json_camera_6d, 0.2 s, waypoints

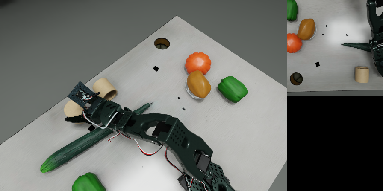R -186 26 526, -82 -27 50, 50 -76 41, 59. Camera 553, 2 -45 -89
{"arm": {"position": [-0.186, 0.026, 0.526], "rotation": [-0.267, -0.587, -0.764, 0.499, -0.763, 0.411], "gripper": 0.059}}

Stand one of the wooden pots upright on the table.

{"arm": {"position": [-0.185, 0.017, 0.507], "rotation": [-0.257, -0.584, -0.770, 0.499, -0.763, 0.412], "gripper": 0.055}}
